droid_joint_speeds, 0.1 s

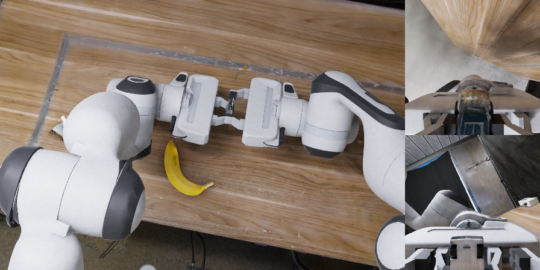R joints -31 49 42 -110 73 115 -75, 579 4 181, 0 100 0, 90 0 -44, 69. L joints -11 40 8 -112 -97 89 -10, 567 8 166, 1 -100 -1, 90 2 -44, 27. Camera 155 -5 1285, 30 5 -95, 18 -98 0

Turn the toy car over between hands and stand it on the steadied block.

[0.07, 0.00, -0.13, 0.08, -0.12, 0.16, -0.21, 0.11, -0.07, -0.08, 0.14, 0.06, 0.28, 0.15, -0.03, 1.00]
